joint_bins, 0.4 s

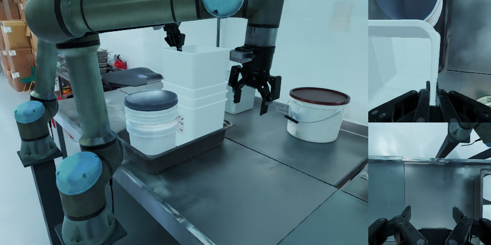R joints 43 -94 88 -82 -88 -47, 410 -536 369, 0 7 -100, 0 100 7, 87. L joints 58 -75 64 -97 -88 -34, 644 68 435, 27 -13 -95, -2 99 -14, 10. Camera -170 -956 611, 59 71 -38, 77 -64 0

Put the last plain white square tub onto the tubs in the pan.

128 128 128 128 128 128 254 128 127 167 91 128 128 1
